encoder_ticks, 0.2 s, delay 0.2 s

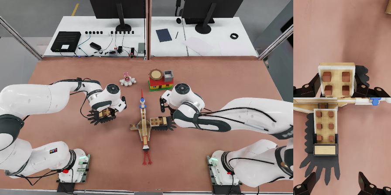R joints 37 -2 11 -140 0 139 -47, 314 -165 167, 0 1 -100, 100 9 0, 83. L joints 21 8 -62 -142 24 131 17, 335 279 117, -3 25 -97, -97 -23 -3, 64. Camera 1 -1 1046, 44 1 -90, 1 -100 -1
2474,2029,2178,453,2051,3635,1516,83,2289,2134,1342,430,2317,3543,2244,64

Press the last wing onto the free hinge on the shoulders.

2471,2027,2184,453,2051,3632,1518,84,2051,2262,1362,576,2355,3421,2103,24
